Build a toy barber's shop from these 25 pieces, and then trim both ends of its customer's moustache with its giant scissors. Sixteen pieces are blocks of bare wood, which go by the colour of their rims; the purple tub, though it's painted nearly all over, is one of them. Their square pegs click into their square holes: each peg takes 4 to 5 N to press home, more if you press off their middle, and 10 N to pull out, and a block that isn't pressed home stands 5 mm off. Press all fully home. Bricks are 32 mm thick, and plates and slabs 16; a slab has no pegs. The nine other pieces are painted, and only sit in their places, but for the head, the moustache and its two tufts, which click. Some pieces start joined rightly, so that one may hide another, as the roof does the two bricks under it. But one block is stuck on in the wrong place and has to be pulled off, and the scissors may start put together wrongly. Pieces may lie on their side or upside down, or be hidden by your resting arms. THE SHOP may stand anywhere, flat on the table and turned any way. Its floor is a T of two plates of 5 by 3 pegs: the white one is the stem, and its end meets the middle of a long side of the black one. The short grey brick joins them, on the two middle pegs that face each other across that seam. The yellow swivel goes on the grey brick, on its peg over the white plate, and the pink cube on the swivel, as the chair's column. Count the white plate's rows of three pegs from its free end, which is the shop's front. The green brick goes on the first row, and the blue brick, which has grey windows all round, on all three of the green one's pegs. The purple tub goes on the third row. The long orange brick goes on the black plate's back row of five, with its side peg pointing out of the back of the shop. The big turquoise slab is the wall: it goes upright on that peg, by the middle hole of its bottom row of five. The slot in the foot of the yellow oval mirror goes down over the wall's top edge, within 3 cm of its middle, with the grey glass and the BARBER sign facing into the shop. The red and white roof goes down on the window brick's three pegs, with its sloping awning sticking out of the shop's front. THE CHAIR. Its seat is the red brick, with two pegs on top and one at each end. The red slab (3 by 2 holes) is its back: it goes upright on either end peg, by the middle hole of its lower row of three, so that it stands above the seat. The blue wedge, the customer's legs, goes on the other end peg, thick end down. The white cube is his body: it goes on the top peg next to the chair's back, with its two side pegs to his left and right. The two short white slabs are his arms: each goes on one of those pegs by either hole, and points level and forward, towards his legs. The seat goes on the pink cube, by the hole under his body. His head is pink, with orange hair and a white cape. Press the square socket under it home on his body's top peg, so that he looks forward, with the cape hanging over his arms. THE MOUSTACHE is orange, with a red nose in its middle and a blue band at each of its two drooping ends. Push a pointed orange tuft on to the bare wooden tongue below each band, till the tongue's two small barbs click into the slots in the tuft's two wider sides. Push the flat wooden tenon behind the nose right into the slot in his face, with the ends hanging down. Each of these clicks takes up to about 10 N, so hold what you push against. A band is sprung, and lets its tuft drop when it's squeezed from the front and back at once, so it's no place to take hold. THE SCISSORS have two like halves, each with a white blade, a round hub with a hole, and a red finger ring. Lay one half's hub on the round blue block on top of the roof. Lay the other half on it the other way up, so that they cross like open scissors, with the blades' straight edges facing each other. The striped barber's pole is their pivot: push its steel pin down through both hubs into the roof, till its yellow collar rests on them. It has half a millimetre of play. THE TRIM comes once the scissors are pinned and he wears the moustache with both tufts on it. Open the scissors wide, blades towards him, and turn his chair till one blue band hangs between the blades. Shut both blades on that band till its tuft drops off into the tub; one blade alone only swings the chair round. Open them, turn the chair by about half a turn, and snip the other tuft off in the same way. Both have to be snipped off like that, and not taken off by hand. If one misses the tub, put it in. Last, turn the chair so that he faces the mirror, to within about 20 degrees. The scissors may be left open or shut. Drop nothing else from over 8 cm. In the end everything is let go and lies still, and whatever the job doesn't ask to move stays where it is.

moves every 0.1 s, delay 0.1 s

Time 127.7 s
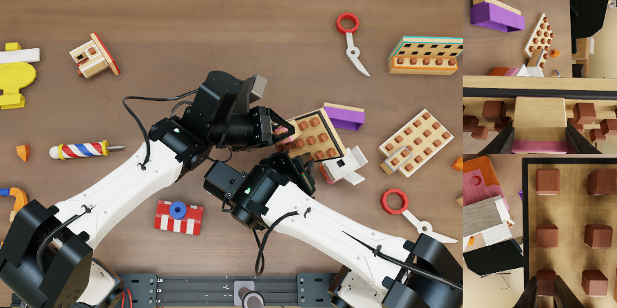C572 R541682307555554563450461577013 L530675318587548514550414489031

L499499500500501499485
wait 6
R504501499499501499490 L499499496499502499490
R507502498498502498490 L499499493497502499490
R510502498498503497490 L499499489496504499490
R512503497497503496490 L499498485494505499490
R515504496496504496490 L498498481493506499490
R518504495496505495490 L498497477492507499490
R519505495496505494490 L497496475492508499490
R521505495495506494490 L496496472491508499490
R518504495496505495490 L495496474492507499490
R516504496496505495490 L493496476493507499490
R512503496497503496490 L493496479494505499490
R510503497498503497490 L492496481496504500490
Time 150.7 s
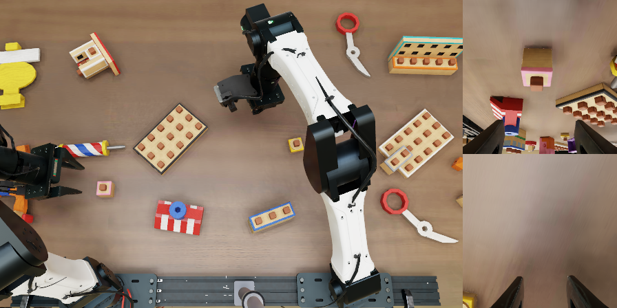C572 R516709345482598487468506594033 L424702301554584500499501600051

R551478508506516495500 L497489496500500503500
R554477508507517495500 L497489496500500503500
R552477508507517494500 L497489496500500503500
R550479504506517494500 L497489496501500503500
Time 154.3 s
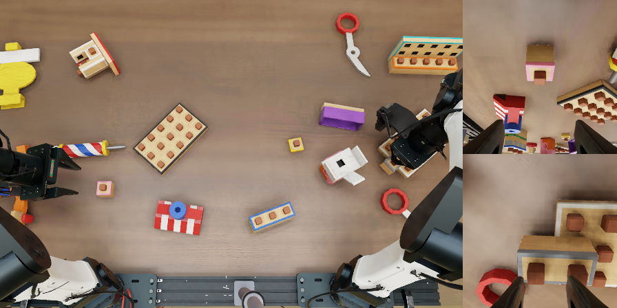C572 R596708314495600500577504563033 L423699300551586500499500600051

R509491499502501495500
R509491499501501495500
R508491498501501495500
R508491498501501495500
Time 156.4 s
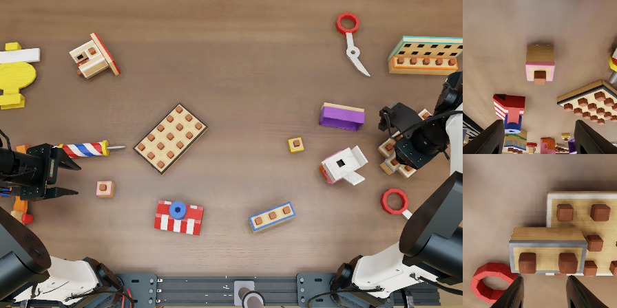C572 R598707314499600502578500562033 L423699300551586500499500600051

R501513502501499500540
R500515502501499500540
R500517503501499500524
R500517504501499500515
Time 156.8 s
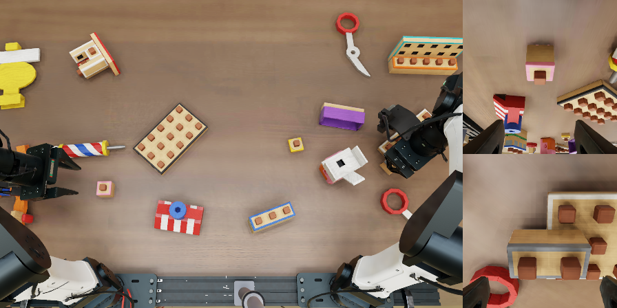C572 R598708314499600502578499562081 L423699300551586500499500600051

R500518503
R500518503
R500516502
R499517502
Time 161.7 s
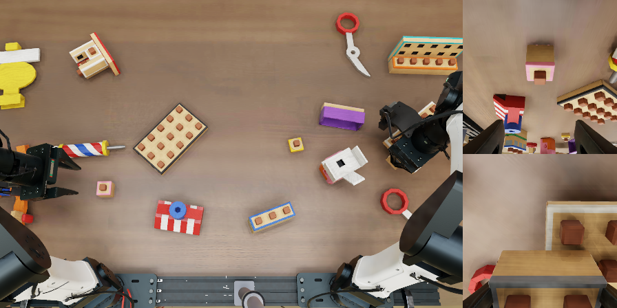C572 R598704315499600504578498563063 L423699300551586500499500600051

R486421496515504490490
R478427494513508491490
R467448494508514494490
R462466493505518498490
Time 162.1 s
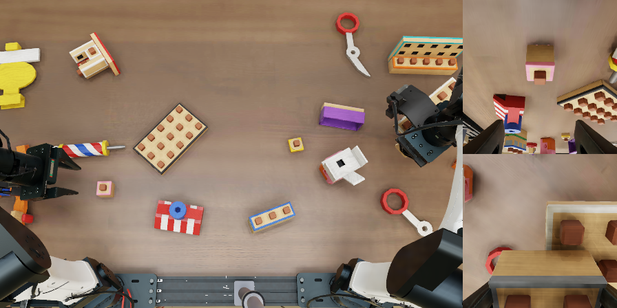C572 R593682315506598517578485561063 L423699300551586500499500600051

R466479494503520499490
R468487496502522500490
R467489498502524500490
R471489500503522500490
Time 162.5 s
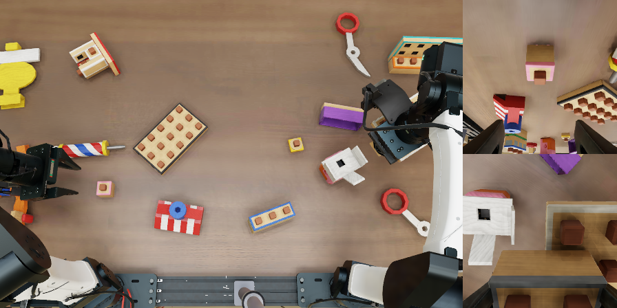C572 R578679314504599514585489551063 L423699300551586500499500600051

R469489500503522501490
R468488501503522502490
R463488502503522504490
R461489503503523504490
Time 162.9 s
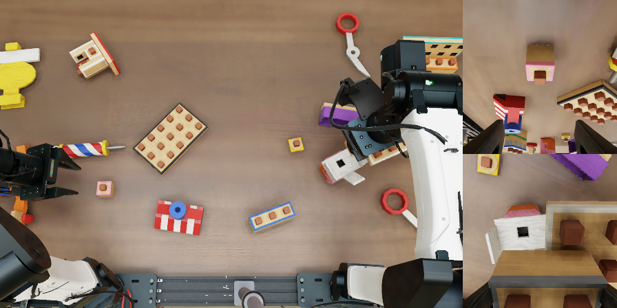C572 R566679314503599511592493538063 L423699300551586500499500600051

R460490503503524504490
R464490503503523503490
R464490503503523503490
R463490504502524503490
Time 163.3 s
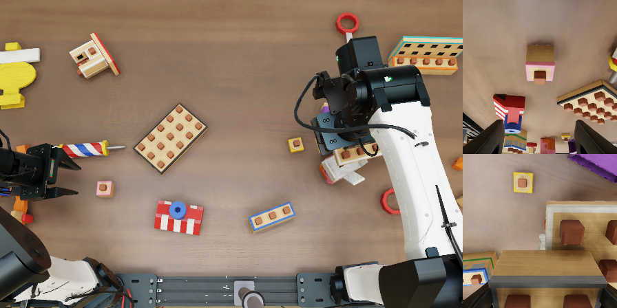C572 R553679314500600509597498525063 L423699300551586500499500600051

R464490504502523503490
R462490504502524503490
R462490503503524503490
R462490503503524503490
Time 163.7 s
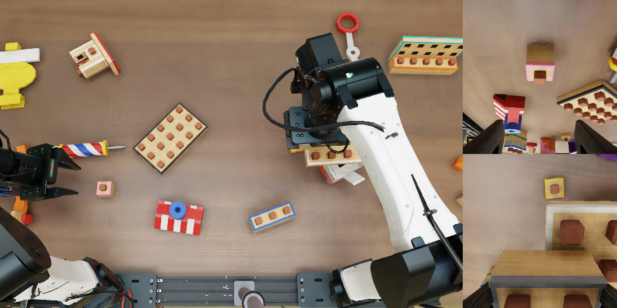C572 R539679314497600507600503508063 L423699300551586500499500600051

R461490505504523504490
R460490508504523505490
R459489511505523506490
R469489511506519505490
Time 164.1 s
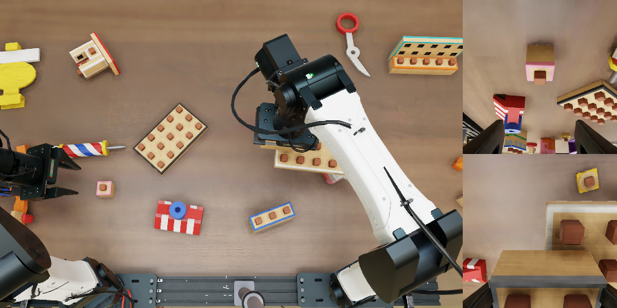C572 R524679314494600505599507489063 L423699300551586500499500600051

R469489511506519505490
R466489511506519506490
R458488512506520507490
R467489510506516506490
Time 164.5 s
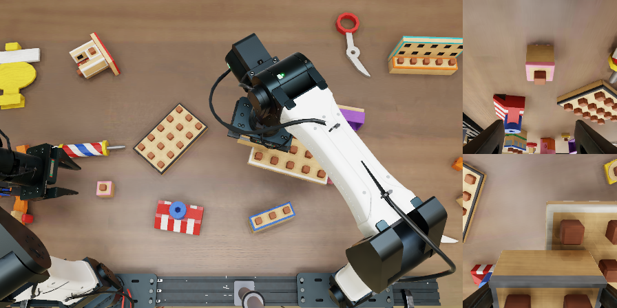C572 R514679315491599507596510476063 L423699300551586500499500600051

R466489510505518506490
R465490508504519506490
R460490508503520506490
R457494506502520506490
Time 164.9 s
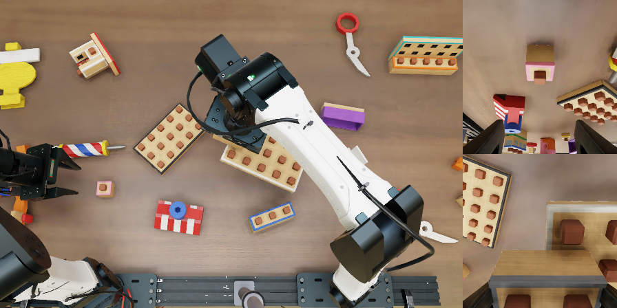C572 R502679317487599508592515463063 L423699300551586500499500600051

R457497506501521505490
R459499507501522505490
R468510506499519501490
R478521505497516497490
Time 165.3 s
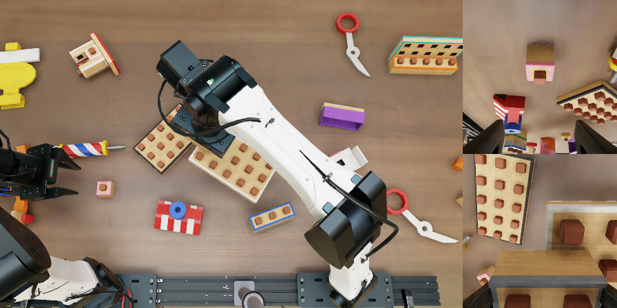C572 R487682316485599506583516447063 L423699300551586500499500600051

R485528505496513494490
R492532506496509492490
R496530506498506492490
R500526507499504493490
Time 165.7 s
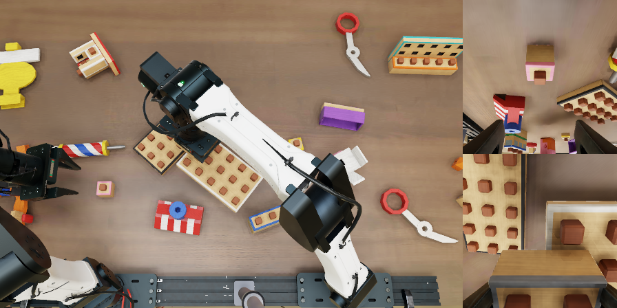C572 R482695317492600498578505438063 L423699300551586500499500600051

R501511507502503496490
R499508508504502497490
R497506509505502497490
R497509509505502496490
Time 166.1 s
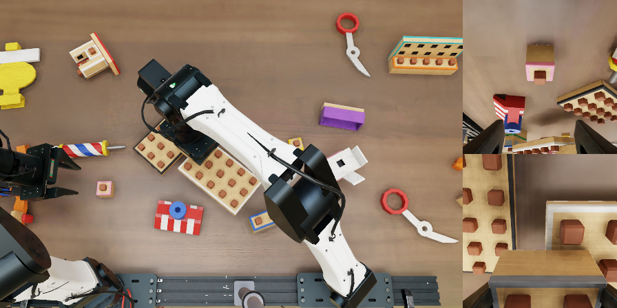C572 R481702317496600494578499437063 L423699300551586500499500600051

R497510509504502496490
R498504508505502497490
R498499510506502498490
R497497510507502498490
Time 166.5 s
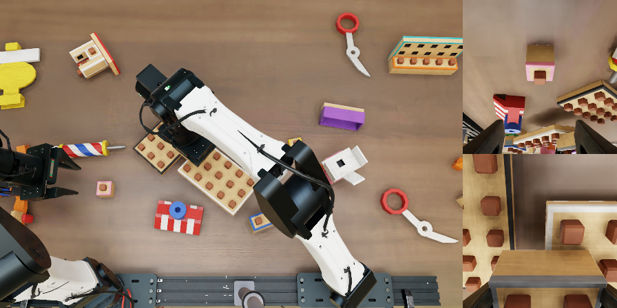C572 R480708317499600492578496437063 L423699300551586500499500600051

R496498510507502498490
R496500510507502498490
R496500510507503498490
R498497510507503498490
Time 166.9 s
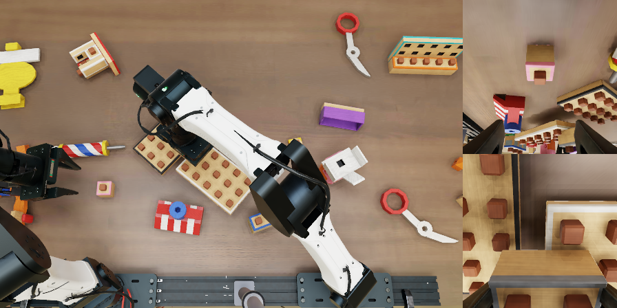C572 R479710318499600493577496437063 L423699300551586500499500600051

R499495509507502498490
R500493508507502498490
R500492507506502498490
R501492507506502498490
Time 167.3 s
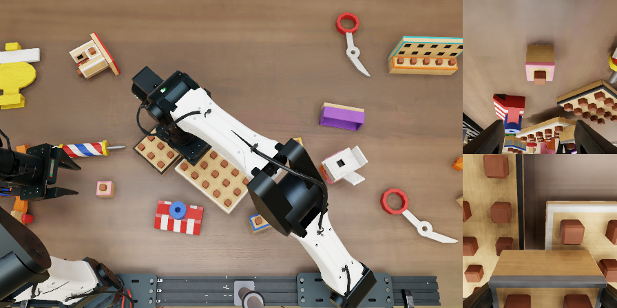C572 R478711319500600494577497436063 L423699300551586500499500600051

R501492507506501498490
R502492506506501498490
R502492506506501498490
R502492506505501498490
R502492506505501498490
R502492506505501498490
R502492506505501498490
R502492505505501498490
R502492505505501498490
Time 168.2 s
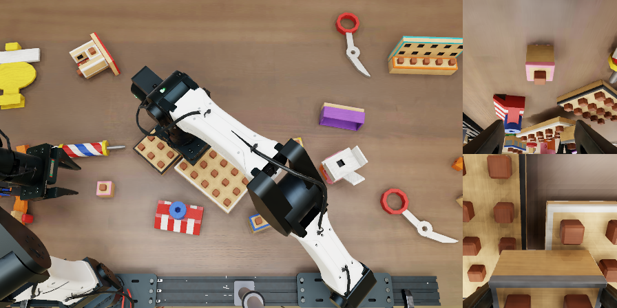C572 R478710320500600495577497436063 L423699300551586500499500600051

R502493504504501498490
R502493504504501499490
R502493504504501499490
R502494503504501499490
R502494503504501499490
R502494503504501499490
R502494503503501499490
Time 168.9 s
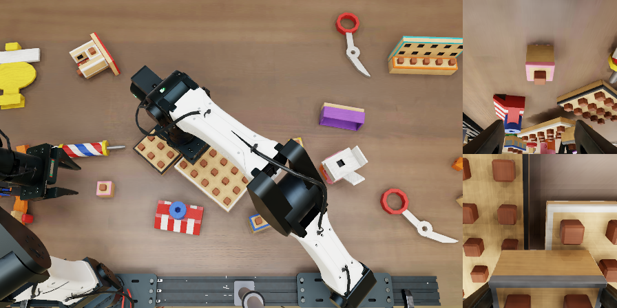C572 R478710320500600496577498436063 L423699300551586500499500600051

R502494503503501498490
R502494502503501499490
R502494502503501499490
R501494501
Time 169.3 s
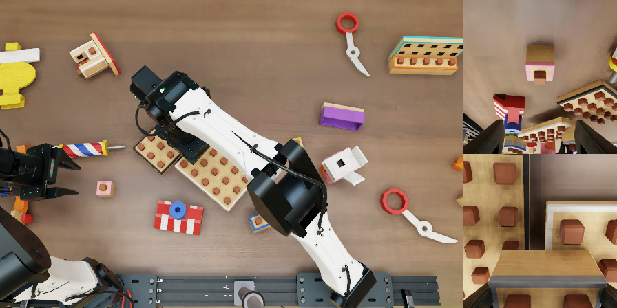C572 R478710320501600497577498436063 L423699300551586500499500600051

R501494502
R500496502
R498499504503501499490
R497500505504502499490
R496502506504502499490
R495503507505502499490
R495503507505502499490
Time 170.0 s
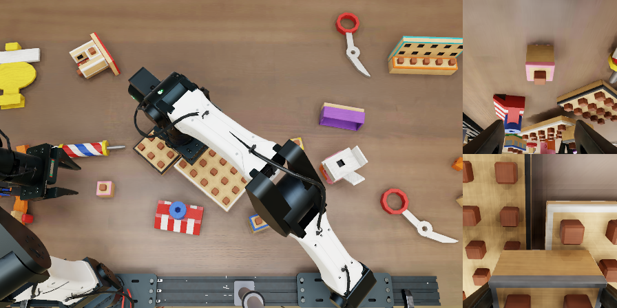C572 R478711320501600498576498435063 L423699300551586500499500600051

R495502508505502499490
R495502508505502499490
R496500507504502499490
R498499506504502499490
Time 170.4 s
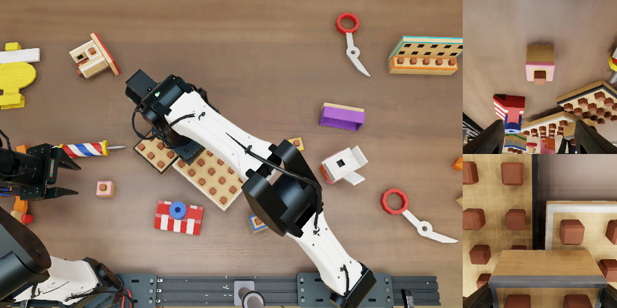C572 R477712321502600500575499434063 L423699300551586500499500600051

R499498505503502499490
R499497505503501499490
R499497504
R500497504
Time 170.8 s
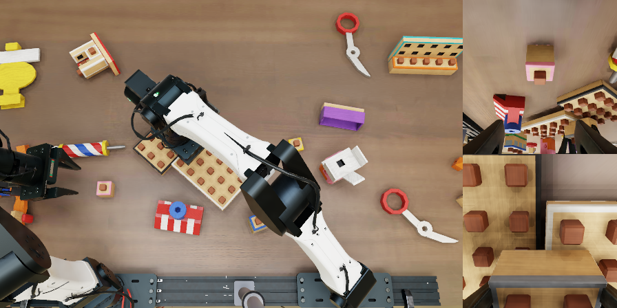C572 R476713322502600501575499434063 L423699300551586500499500600051

R500498503
R500498503
R500498503
R500498503
R500498503
R500498502
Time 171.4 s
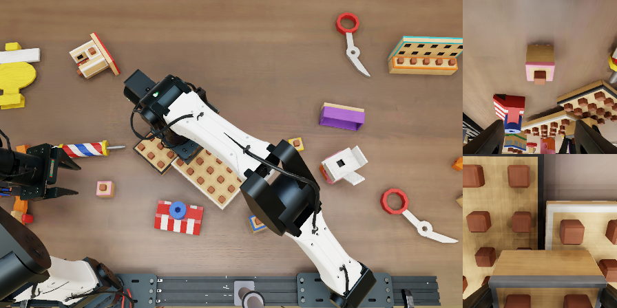C572 R476713322502600502575500434063 L423699300551586500499500600051

R501499502
hold
hold
R501501500
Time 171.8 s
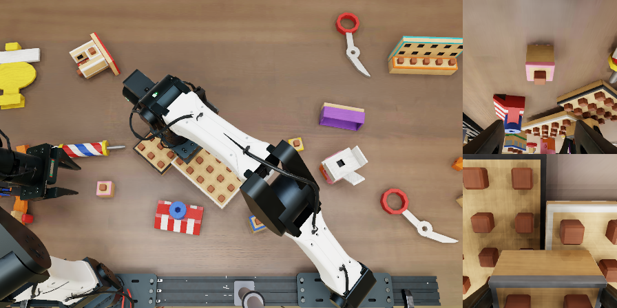C572 R476712323503600503575500433063 L423699300551586500499500600051

R500503499
R500503499
R500503499
R501503499
R501503499
R501503499
R502503498
R502503498
R502503498
R502503498
R502503498
R502503498
R502503498
R502503498
R503504499498500499490
R503505500
R503507499498501499490
R503509499
R503510499497501498490
R503511500498501498490
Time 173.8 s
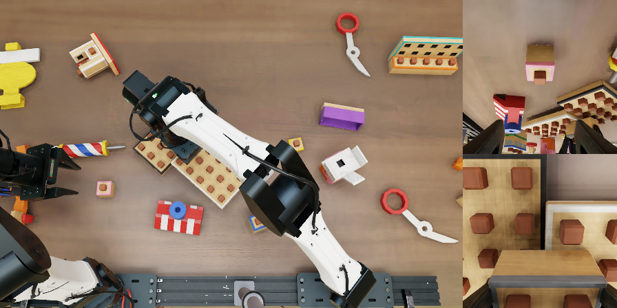C572 R476713323503600503574500433063 L423699300551586500499500600051

R502506500
R502503500
R502501500
R502501500
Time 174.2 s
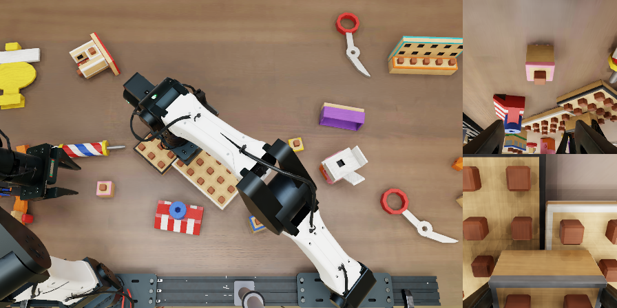C572 R476715323504600502574499433063 L423699300551586500499500600051

R502501500
R502500500
R502501500
R502501500
R502501500
R502501500
R502501500
R502501500
hold
R501500500
R500500500
hold
hold
R500501500
hold
hold
R500502500
R500502500
R500502500
R500502499
R500502499
R500502500
R500502500
R500502500
R500502500
R500502500
R500502500
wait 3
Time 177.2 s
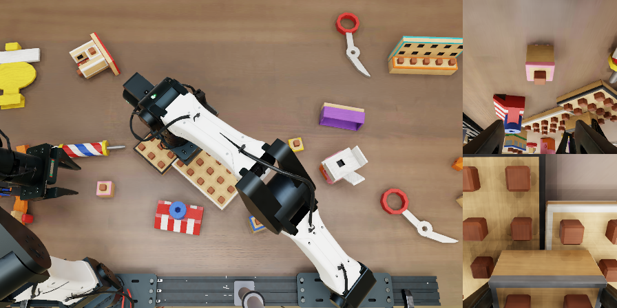C572 R476716323504600502574498433063 L423699300551586500499500600051

R502507497499500499490
R505512495497500498490
R504518497497500498490
R504524499
R509528495497500495490
R516533492495500491490
R519532488493500490490
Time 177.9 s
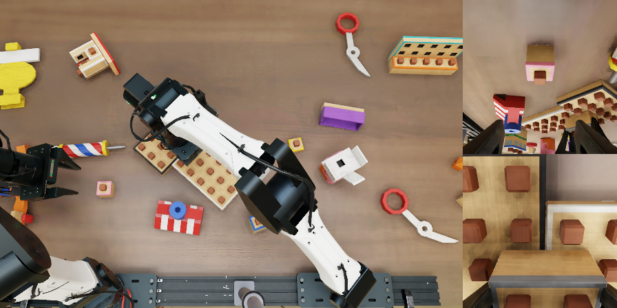C572 R476716323505600502574498433063 L423699300551586500499500600051

R522532483491500489490
R520532480489500490490
R519532477487500491490
R514532478488500493490
R510531480489500495490
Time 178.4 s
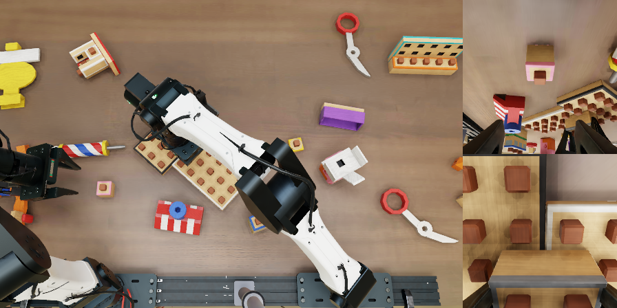C572 R476717323504600501574498433063 L423699300551586500499500600051

R508530486491501496490
R505529490494501497490
R510530489494500494490
R515531488494500491490
R508514494497500496490
R501498501502500500490
R501498501
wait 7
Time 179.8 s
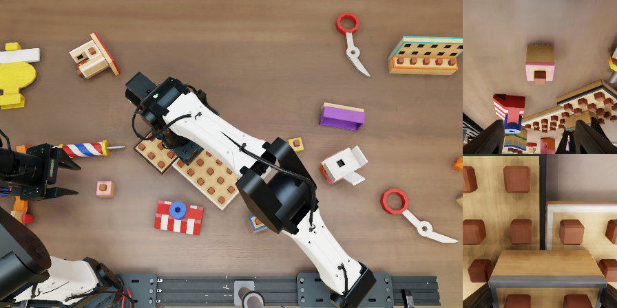C572 R476717323503600501574498433063 L423699300551586500499500600051

hold
hold
R501499500500500500519
R500498499500500500519
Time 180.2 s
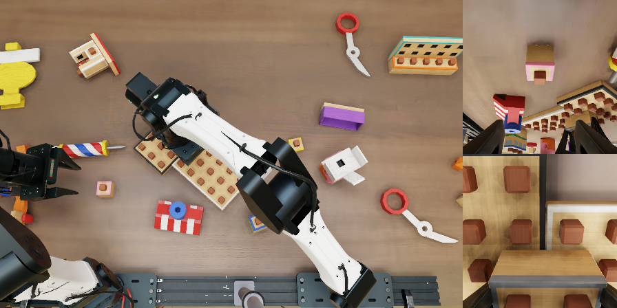C572 R476717323503600501574499433065 L423699300551586500499500600051

R499498499500500501515
R495494500
R496474497499500503500
R497454495499500503500
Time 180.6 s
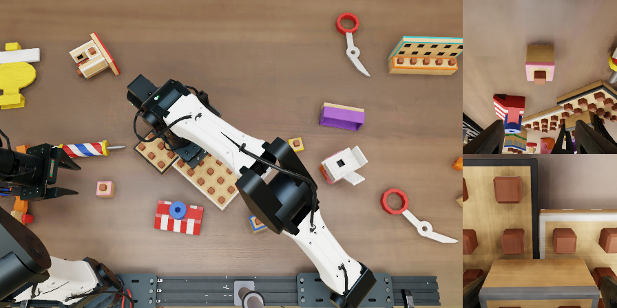C572 R478718323506600502574497433081 L423699300551586500499500600051

R511440502501498502500
R523434509504497501500
R537446512504495501500
R542456518506493502500
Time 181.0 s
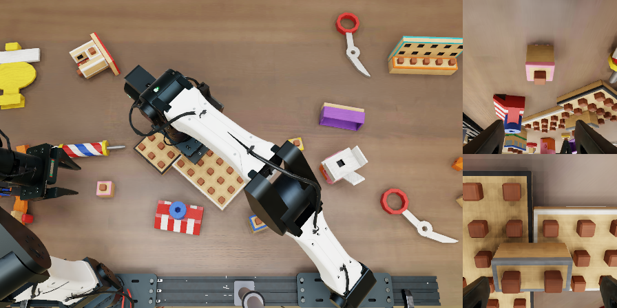C572 R481707323508600504575497433081 L423699300551586500499500600051

R539467519506492503500
R536475518506491503500
R531478518506490504500
R533477519507490504500
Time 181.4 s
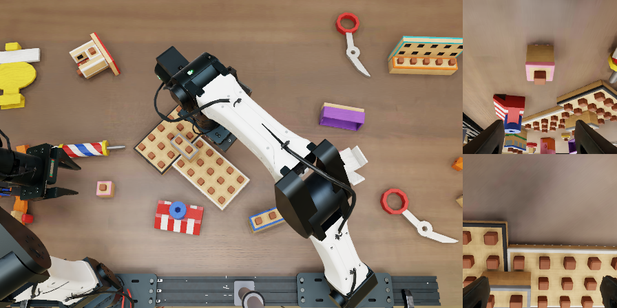C572 R496700328512599507577496436081 L423699300551586500499500600051

R520477516507491506500
R521478517507491506500
R523481518507490505500
R531483519507490504500
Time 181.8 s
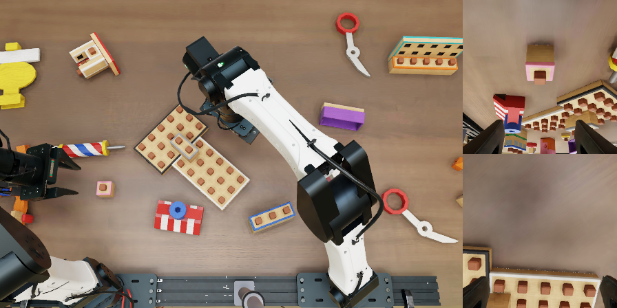C572 R507698331513599511580496440081 L423699300551586500499500600051

R522483517507492505500
R523482518508492505500
R524483519508491505500
R530484520508490504500
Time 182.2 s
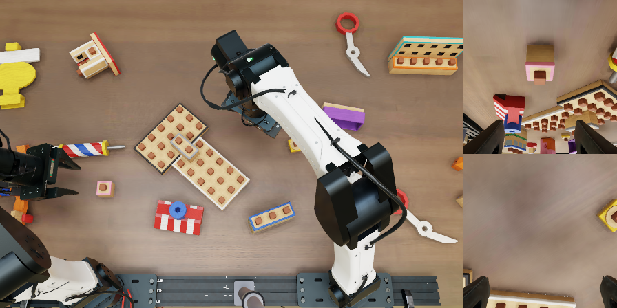C572 R518698334514598513583496444081 L423699300551586500499500600051

R522483519508492505500
R523483519508491504500
R524484520509490504500
R530484521509489504500
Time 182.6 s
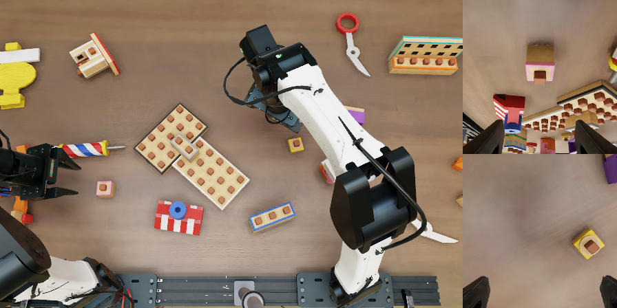C572 R529698337514598516585496448081 L423699300551586500499500600051

R523484519508492504500
R522483521509490505500
R523484522510489506500
R525484521509488507500
